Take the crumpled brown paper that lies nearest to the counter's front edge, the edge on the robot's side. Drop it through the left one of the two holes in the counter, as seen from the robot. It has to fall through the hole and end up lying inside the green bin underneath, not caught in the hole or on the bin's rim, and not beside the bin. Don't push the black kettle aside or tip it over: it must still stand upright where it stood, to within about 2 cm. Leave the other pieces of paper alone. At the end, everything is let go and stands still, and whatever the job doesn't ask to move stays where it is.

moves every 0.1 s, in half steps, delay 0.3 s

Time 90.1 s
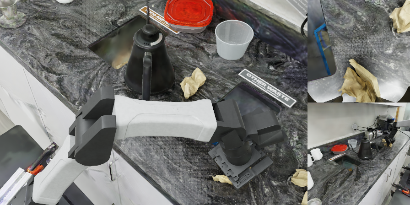C550 R550708363531593519552500414059

R457418509500502506500
R449440511499502511500
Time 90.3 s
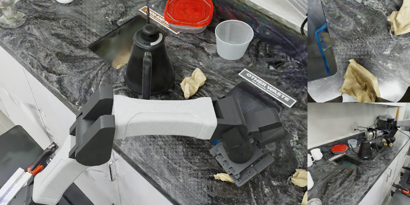C550 R551704363532593519552500414059

R448456513499502511500
R457470509500502508500
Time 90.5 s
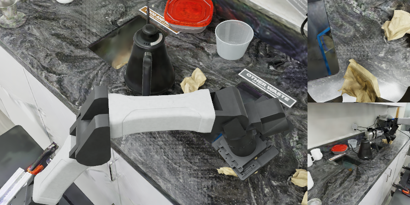C550 R551697364535592519552499414059

R468476502500504506500
R477474500
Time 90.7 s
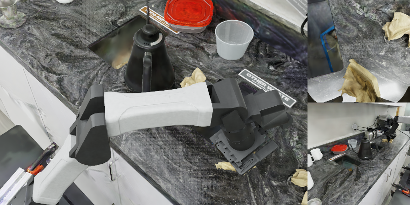C550 R549694365533592520552499415059

R481472499
R485472500
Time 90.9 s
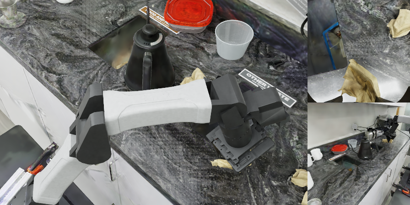C550 R547694366530593520553501415059

R487474499
R490474501
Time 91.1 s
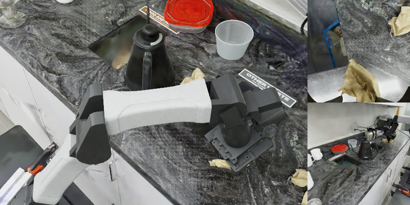C550 R546694366529594519553501415059

R492476500
R496478499
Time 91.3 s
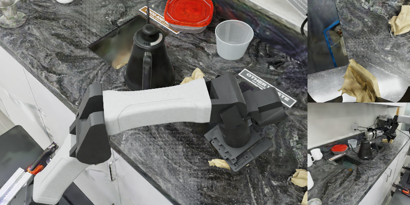C550 R546693366528594519552502415059

R498484500
R500494500
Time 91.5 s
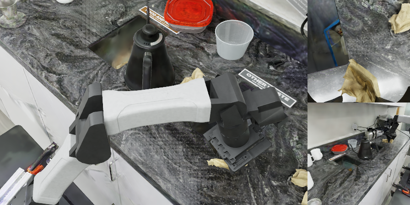C550 R545693366528594519551502414059

hold
R502506500
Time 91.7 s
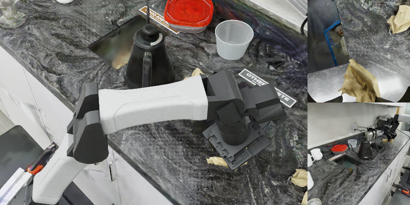C550 R544691366530594519551501414059

R502506500
R502506500
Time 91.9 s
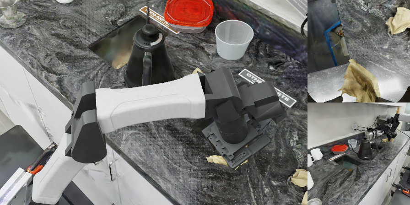C550 R544689366531593519551501414059

R502506500
R502506500
R502506500
R502506500
R502506500
R489502505
R475500508500498500500
R439492520
R411480531503498495500
R388464545505498488500
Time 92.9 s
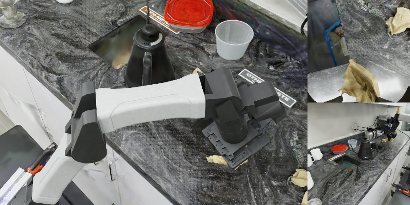C550 R544690366530594519551501414059

R378454554508498482500
R373460559509498479500
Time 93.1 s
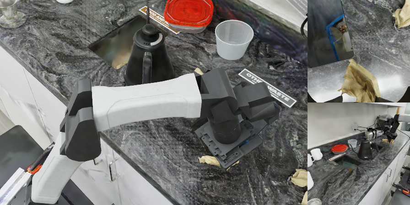C550 R537691367526595518552502415059

R374472563510498481500
R377482568509496485500
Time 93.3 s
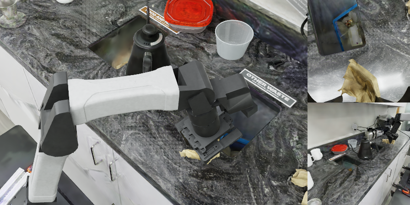C550 R526688370526595519554503416059

R378488572509494487500
R383492583512488489500
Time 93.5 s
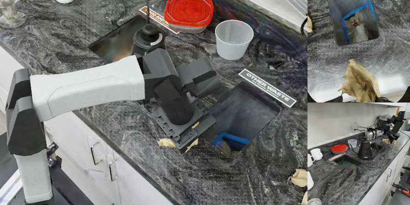C550 R513684375529593521556501417059

R383494590512484491500
R394496603513482493500
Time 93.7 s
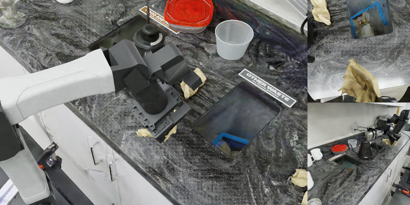C550 R501682381531592524560501420059

R404498615513482495500
R419502628514488497500
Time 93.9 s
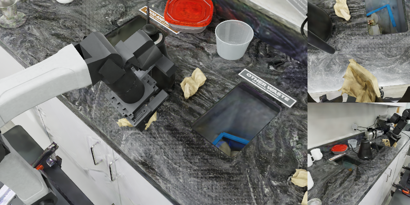C550 R490681388531591528566501425059

R430504640514492497500
R451506655514500497500
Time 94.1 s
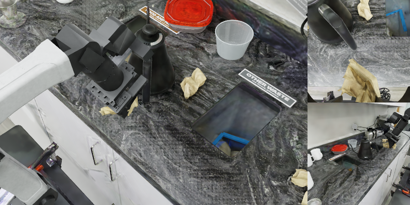C550 R479679396529590533573501431059

R467502669517508496500
R483504678521516495500
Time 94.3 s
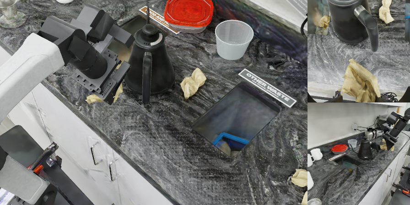C550 R470679406527589537578502438059

R495506681522520497500
R507516682520524497500
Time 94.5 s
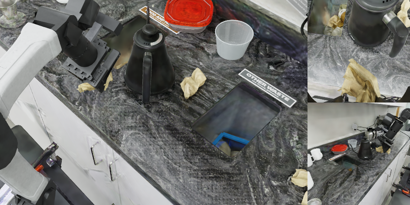C550 R465680417525589538581503441059

R515526682518528497500
R528544675516530498500
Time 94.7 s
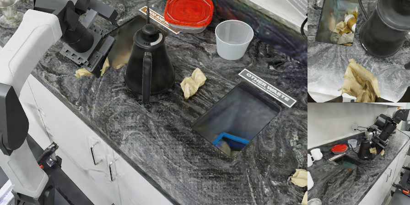C550 R462681430526588540580504440059

R534558667516530498500
R548578647514528498500
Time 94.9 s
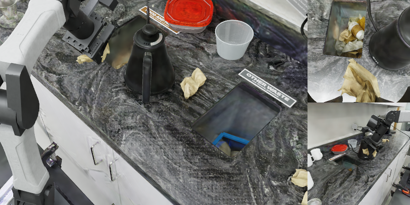C550 R462682444528586542577505437059

R556590630512526499500
R554588600508520500500
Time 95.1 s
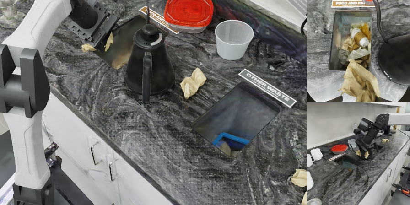C550 R463685457531585542573506432059

R553578579508516500500
R546560552508512498500
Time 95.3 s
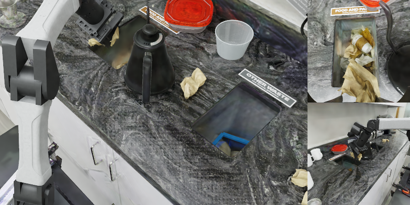C550 R466692468534584541569507428059

R545544540510510498500
R537526530510508498500
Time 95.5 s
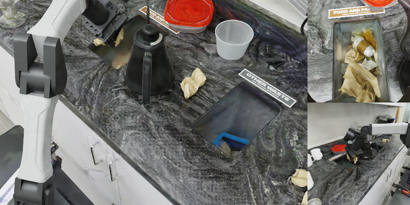C550 R468699475535584540567507426059

R527520526508506498500
R521520519506506499500
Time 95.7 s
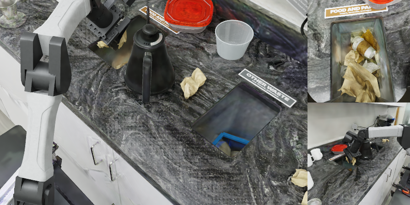C550 R470703478536585539565507425059

R519520518504504499500
R519520516504504501500
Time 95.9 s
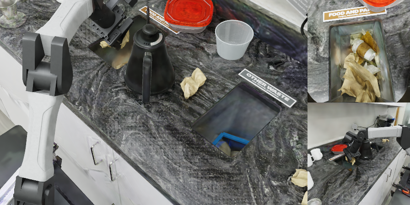C550 R472704479537584540565508424059

R519520516
R516520513
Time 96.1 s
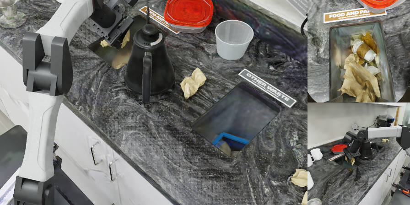C550 R472703479537583541564509424059

R510512508
R503502505
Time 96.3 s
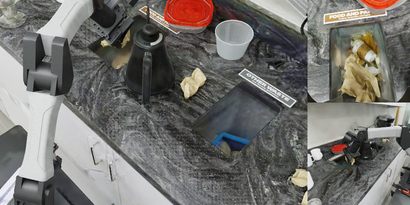C550 R473704480537583541564509424059

hold
R496500501
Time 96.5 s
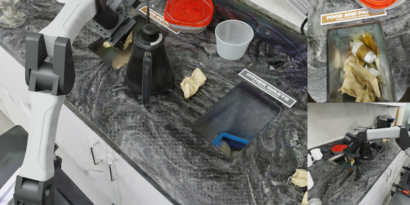C550 R474706481538583541563509423059

R496500499
R496500499
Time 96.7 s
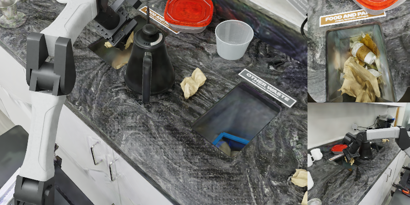C550 R475706481538583541563510423059

R495500497
R495500497
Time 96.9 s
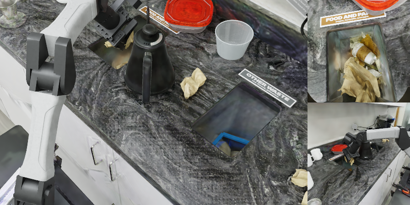C550 R475706481538582542563510423059

R495500497
R495500497
R495500497
R495500497
R495500497498500500516
R497500497498500500516
R499500496498500500510
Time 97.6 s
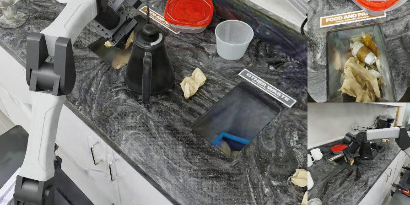C550 R475706481538582542563510423059

hold
hold
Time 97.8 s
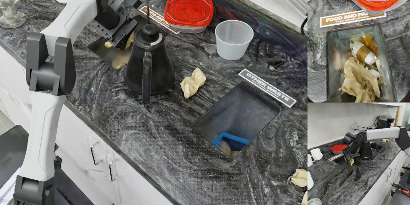C550 R475706481538582542563510423070

hold
R494490493
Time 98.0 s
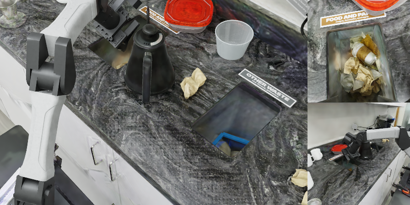C550 R475706481538582542563510423075

R491480488
R482448478502500500500
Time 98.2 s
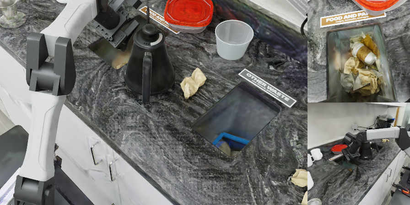C550 R475706481538582542563510423075

R475416467
R467384461508500498500
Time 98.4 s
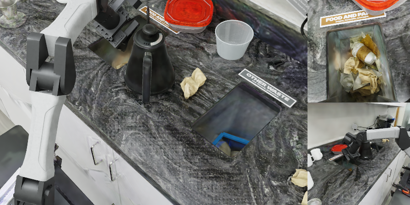C550 R475706481538583541563510423075

R462358458511500495500
R467368469513500495500
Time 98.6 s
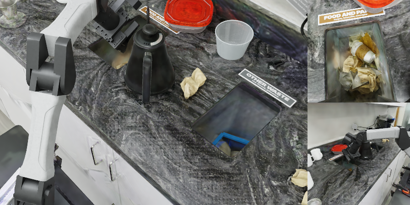C550 R474706480538584540562509422075

R477390475511500495500
R488432478505502495500
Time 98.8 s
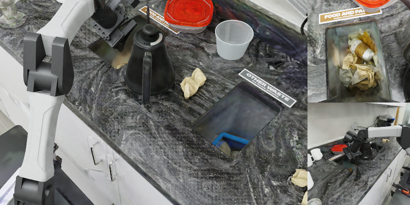C550 R472701477537584540562509422075

R497464478
R499476480
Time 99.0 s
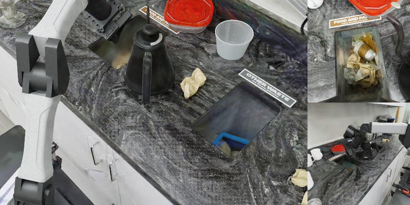C550 R470691476537582544563512423075

R500474485
R501472489
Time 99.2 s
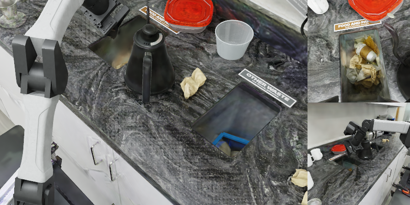C550 R469688476537581545563513423075

R500472492
R501474496
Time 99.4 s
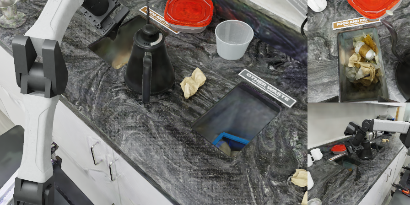C550 R469688475537582543563512423075

R500478498
R502486500
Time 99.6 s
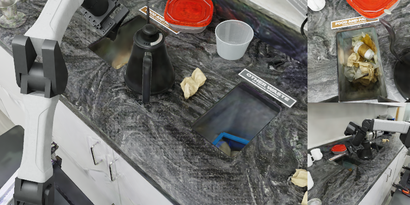C550 R469688474538582542562511423075

R502496500
hold
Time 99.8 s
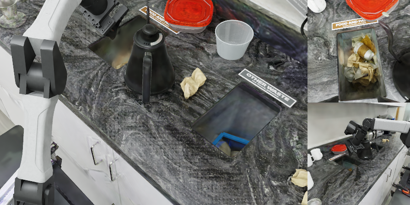C550 R468686474539581543562511423075

R500504500
R500504500
